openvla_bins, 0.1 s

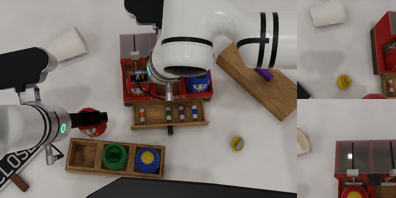R 12 -41 690, -10 7 99, 99 -5 10, 59. L -118 40 646, 18 3 98, 97 -14 -18, 52. Camera 764, 0 -36 -93

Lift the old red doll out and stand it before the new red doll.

141 139 120 127 119 129 230 148 122 137 128 118 132 42
